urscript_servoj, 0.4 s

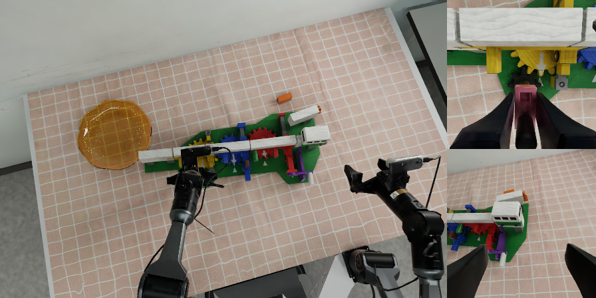R joints -17 49 -45 20 46 -17, 253 -316 259, 73 3 -68, -8 -99 -13, 90. L joints -24 108 -78 4 47 -17, 388 129 90, 26 -4 -96, -17 -99 0, 23. Camera 167 97 1180, 25 -7 -97, -27 -96 0
servoj([-0.2902, 0.8529, -0.7905, 0.3471, 0.8069, -0.3031]) # right
rq_move(30) # right
servoj([-0.4127, 1.8786, -1.3570, 0.0649, 0.8266, -0.3028]) # left
rq_move(196) # left

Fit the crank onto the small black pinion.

rq_move(29) # right
servoj([-0.4178, 1.8902, -1.3250, 0.0713, 0.7801, -0.3069]) # left
rq_move(255) # left
